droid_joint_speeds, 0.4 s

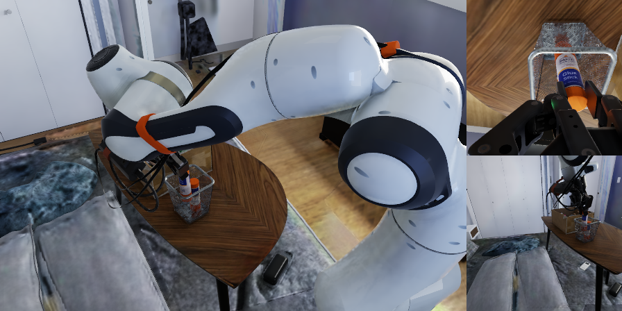R joints -19 -9 41 -119 -14 106 114, 476 130 153, 1 -35 -94, 100 6 -1, 26. Camera -141 433 739, 63 -47 -62, -59 -80 1

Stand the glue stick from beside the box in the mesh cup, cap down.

[0.00, 0.05, 0.01, -0.09, -0.05, 0.12, 0.06, 1.00]
